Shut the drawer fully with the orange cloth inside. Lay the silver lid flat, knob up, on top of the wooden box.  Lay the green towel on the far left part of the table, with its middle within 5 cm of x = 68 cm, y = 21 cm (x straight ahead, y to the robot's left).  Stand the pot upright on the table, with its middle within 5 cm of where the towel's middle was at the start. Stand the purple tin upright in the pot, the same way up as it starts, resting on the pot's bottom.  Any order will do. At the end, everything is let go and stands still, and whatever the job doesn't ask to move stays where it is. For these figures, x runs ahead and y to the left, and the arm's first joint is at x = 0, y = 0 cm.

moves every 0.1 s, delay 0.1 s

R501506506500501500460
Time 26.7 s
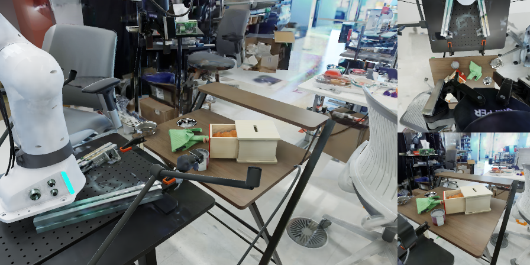C529 R470552467498600500433499574089e384468385

R502512512500501500460
R505527526500502500460
R507540539500504500465
R508554553500505500475
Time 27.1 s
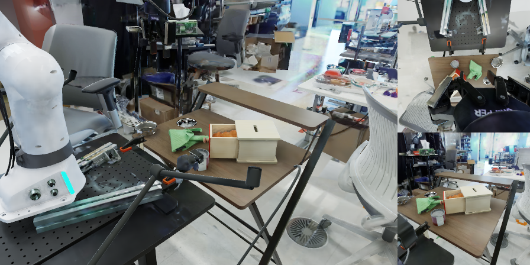C529 R471556470499600500433499575061e387467388

R509563561500506501485
R510567565499507501495
R511568567499507502500
R513566569500507502500
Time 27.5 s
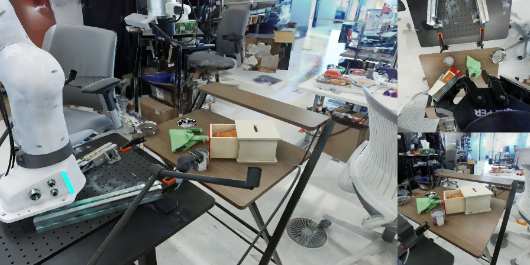C529 R473573485501600500437500578040e399464401

R515564571500507502500
R517564571500507501500
R518565571499507501500
R518566571499507500500
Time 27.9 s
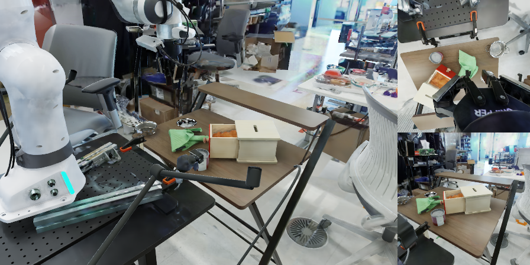C529 R476592503499600501442499581040e416466420

R519567572499507500500
R519567572499507500500
R519568572499506499500
R520568572499506499500
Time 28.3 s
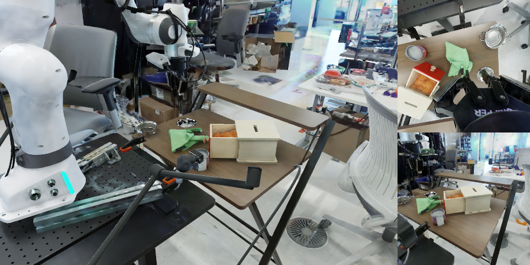C529 R478611522498600500447499585040e431476439

R521568571499507499500
R522565567499506498500
R523561563499506498500
R521548551499505497500
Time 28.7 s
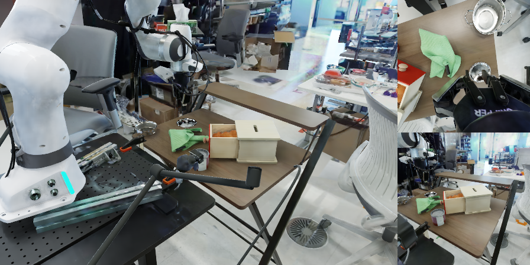C529 R481630540497600500452498588040e440492455

R518536541499504497500
R515520526499502497500
R512508515498502498500
R510500506498501498500
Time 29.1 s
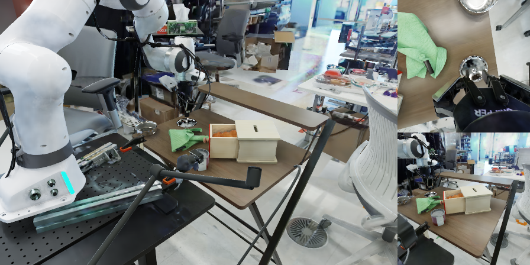C529 R484642551498600502455498589040e443506464

R508497502497501498500
R506497499497501498500
R504498498497501499500
R503499498
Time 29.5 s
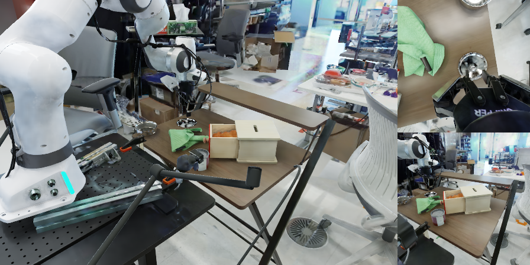C529 R485642552499600502455498589040e444507465

hold
hold
hold
hold
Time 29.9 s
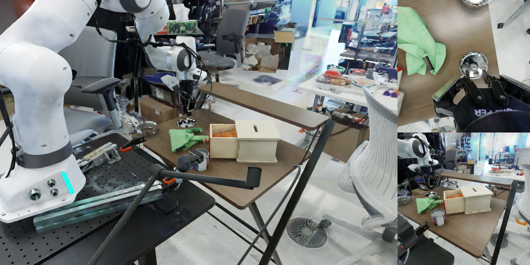C529 R486641552500600500456500590040e443507465

hold
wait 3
R498505501
R497511501
R497520501
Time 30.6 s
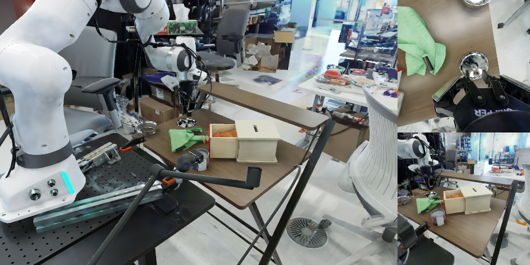C529 R486642552499600500456500590040e443508466

R497526502
R499526503
R501523504
R502515505
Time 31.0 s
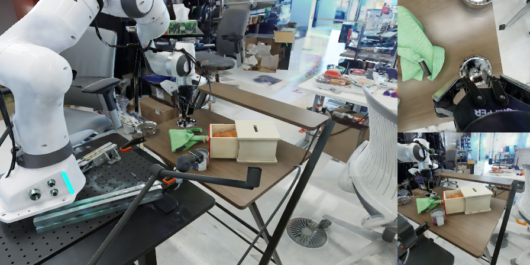C529 R484648551498600498456501590040e444511467

R503508506
R503503506
R503500506
R502500505
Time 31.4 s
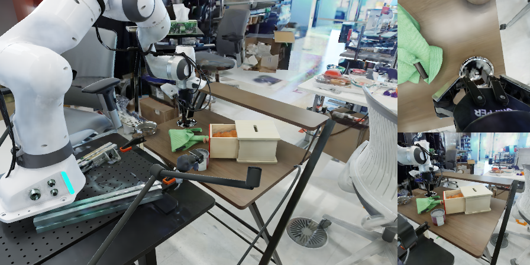C529 R484651551498600498456501590040e444513468

R502500504
R501501503
hold
hold
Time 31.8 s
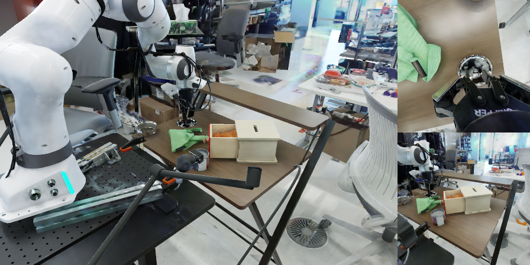C529 R485651552499600499456500590040e444514468

hold
hold
hold
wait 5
R499499499500500500460
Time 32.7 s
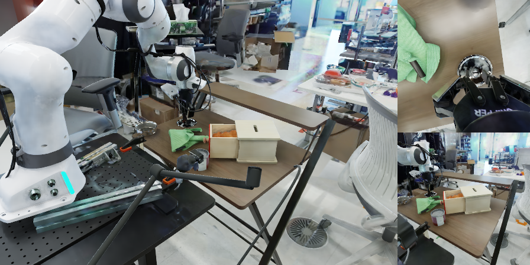C529 R485651553500600500456500590040e444514468

R500499499500500500460
R500499499500500500463
R500499499500500500473
R500499499500500500483
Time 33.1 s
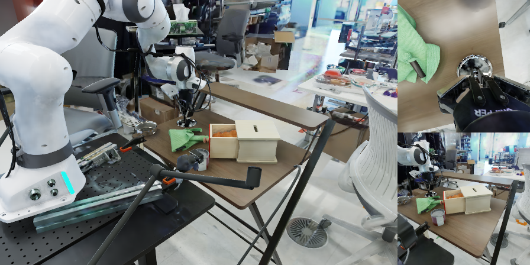C529 R485651552500600500456500590017e444514468

R500499499500500500484
R500499499500500500484
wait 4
R501490498
R501482497499501500490
R508463491499504500490
R514447485499506500490
R528440468499508501490
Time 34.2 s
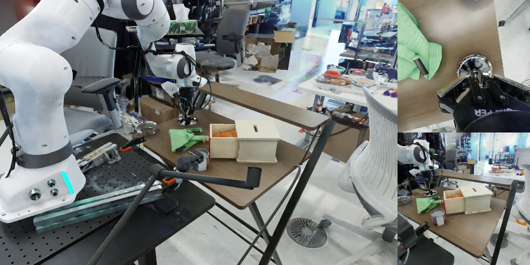C529 R486649552500600501457500590017e444512467

R538440454499509502490
R547448441499510503490
R550457435499511504490
R550463435499510505490
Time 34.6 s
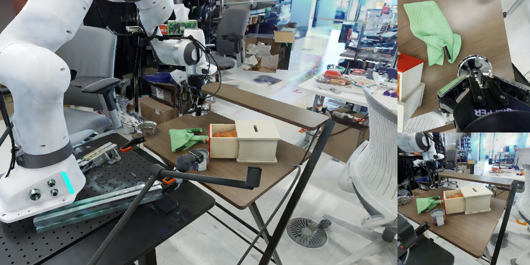C529 R501631541504600501467501594017e445500458

R548466438499509505490
R547466441500508505490
R547466444501508505490
R547465445501508504490
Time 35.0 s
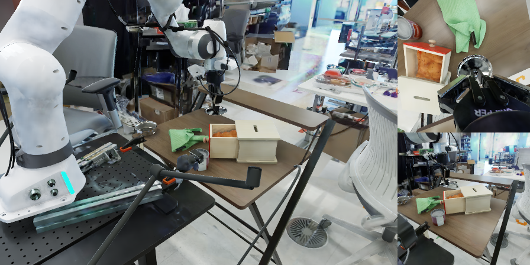C529 R518623523504600499477502597017e448493450

R549465446501508504490
R549465447501507504490
R551465449502507505490
R549477455502506505490
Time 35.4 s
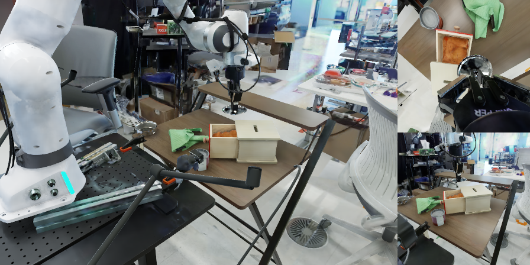C529 R535613504504600498487502599017e451489441

R548489461502506504490
R538514472502505504490
R531536482502505504490
R521546495502503504490
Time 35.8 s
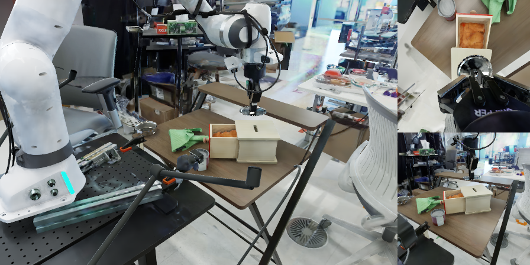C529 R550607487503600498497502600017e454489435

R517548504503502503490
R514539511503500502490
R512530514504500502490
R511517514504499501490
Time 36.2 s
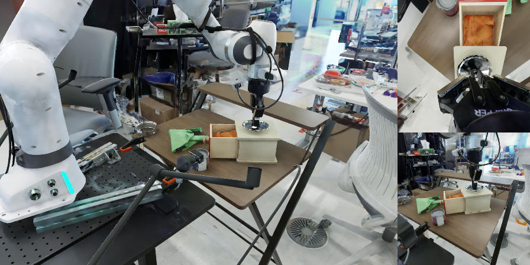C529 R553620482501600496501503600017e460495437

R510509514504499501490
R510504513504499501490
R509502512504499501490
R508503512503499501490
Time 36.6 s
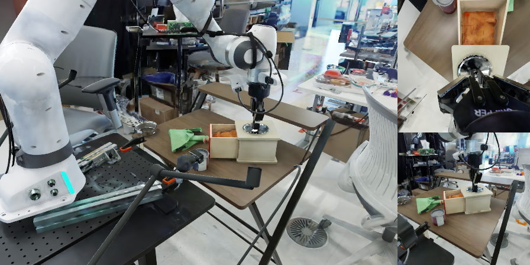C529 R553623483501600497501503600017e461497438

R507504511503499501490
R507504510503499501490
R505504507
R503502505
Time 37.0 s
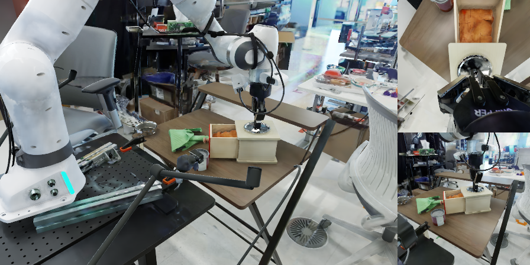C529 R555623485501600499501501600017e462498438

R500501502
hold
R497498500
R497498499
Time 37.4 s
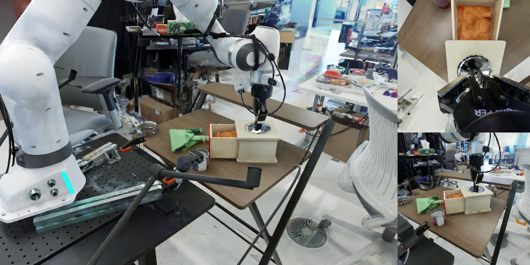C529 R556624486501600500501500600017e463500439

R497498499
R497498498
R498498499
R498498499
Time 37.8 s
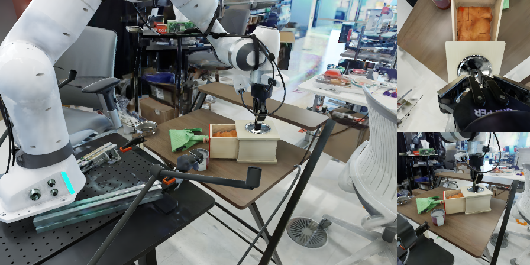C529 R556624486500600500501500600017e463500438

R498498499
R499498499
R499497499500500500524
R499497499500500500524
R498488499500500499524
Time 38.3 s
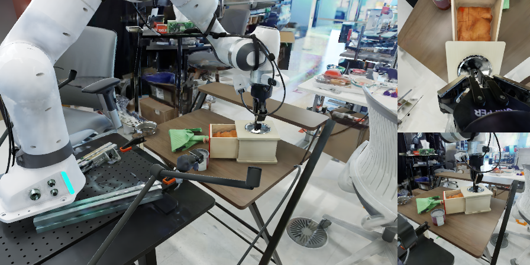C529 R556624486500600500501500600021e463500438

R497480499500500499515
R484473499499500497505
R472469498499500496500
R446478498499500494500
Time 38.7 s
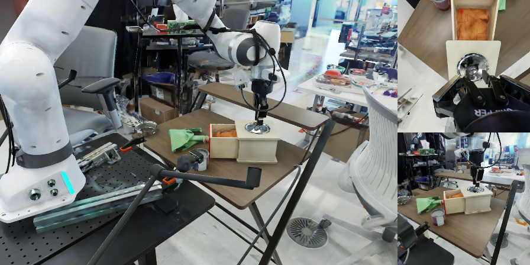C529 R556620486501600501501499600041e462498438

R427488497498501492500
R411497495498502490500
R402502493498502489500
R399502491499502488500
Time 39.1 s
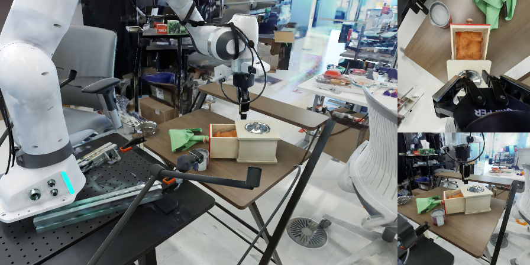C529 R538615489506600500500500600041e450486436

R399500489499502488500
R407502489500502488500
R416504491502502489500
R438515493503502491500
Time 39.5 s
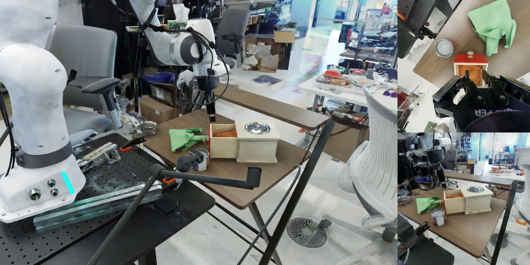C529 R513617488514599497501503600041e437476435

R457525495503502493500
R479527497503502494500
R493526499503501495500
R509530501502501494500
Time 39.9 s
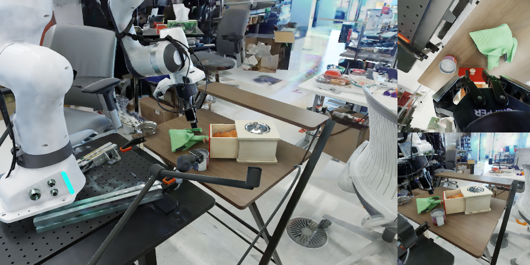C529 R496624486521598497502502600041e430474435

R519535503502501493500
R532531504502500491500
R542525506501500489500
R551516507501499487500
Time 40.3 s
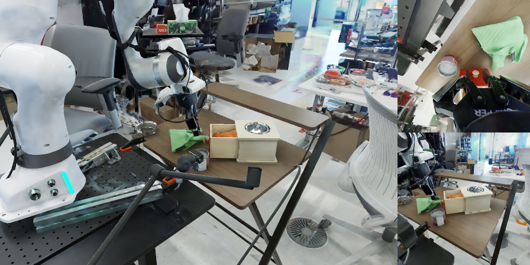C529 R500631484525597498504501600041e433478442

R555509508501499486500
R557506509501498486500
R559504509500498485500
R559504509500498485500
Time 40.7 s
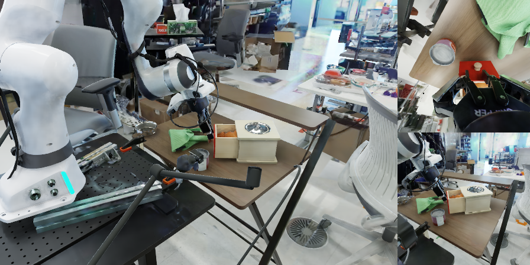C529 R514633484536593498505501600041e434485451

R559504509500498485500
R549505509501498488500
R540504510501498491500
R531503510501498494500
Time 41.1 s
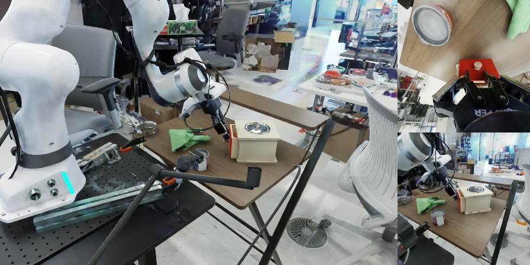C529 R529633483546589497505501600041e435492458

R525502510501498495500
R519501509502498497500
R513501508502498497500
R508502508502498498500
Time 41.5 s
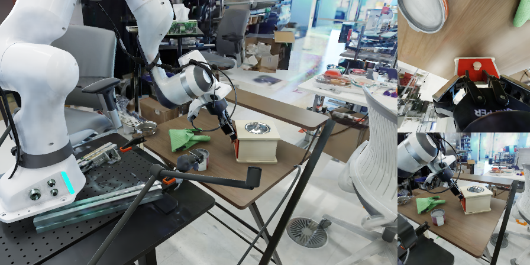C529 R535633484548587496505502600041e437495460

R505502508502498498500
R504502508502497499500
R504502508502498499500
R504502507502498499500
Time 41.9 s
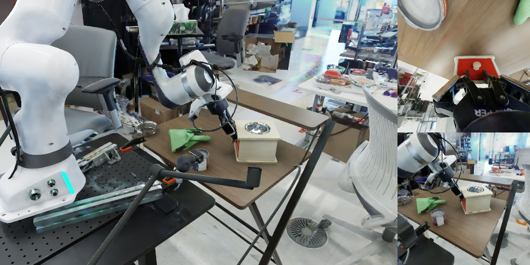C529 R535633484549587497505501600041e437496460

R503502505
R502502504
R501501502
hold
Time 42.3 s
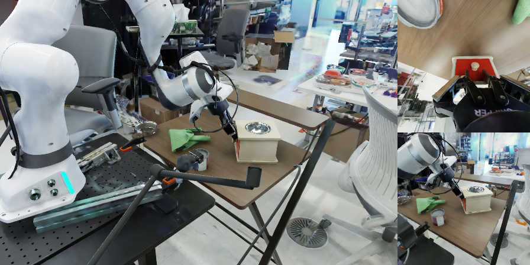C529 R536634486550587499503500600041e438497461

hold
hold
hold
R491496500498495502540
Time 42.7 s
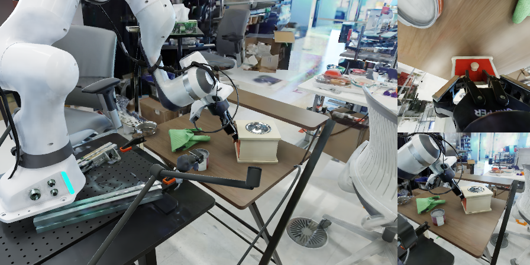C529 R536634486550587499503500600041e438497461

R483494500497490504540
R466489503495481508540
R451483504494474511536
R438483512492467515527
